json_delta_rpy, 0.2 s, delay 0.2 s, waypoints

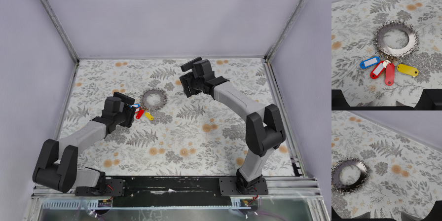R 420 -99 146, 62 37 -69, 52 -85 1, 55. L 309 198 63, 65 -32 -69, -44 -90 -1, 39. Camera -171 6 974, 50 1 -87, -1 -100 -2

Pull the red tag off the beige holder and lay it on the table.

{"right": {"position": {"x": 17.0, "y": 51.6, "z": -36.3}, "rotation": {"roll": -0.7, "pitch": 1.9, "yaw": 9.8}, "grip": 0.75}, "left": {"position": {"x": 8.8, "y": -17.0, "z": -23.3}, "rotation": {"roll": 0.5, "pitch": 1.9, "yaw": -0.8}, "grip": 0.53}}
